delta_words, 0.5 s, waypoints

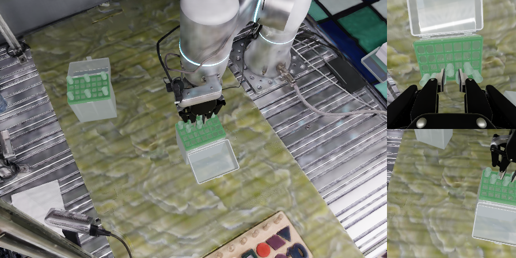R 36 836 428, 0 100 0, -95 0 -30, 22. Camera 1008, 2 90 43, 100 -2 0

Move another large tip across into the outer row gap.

R right 1 down 19 tipaway 0 close 1
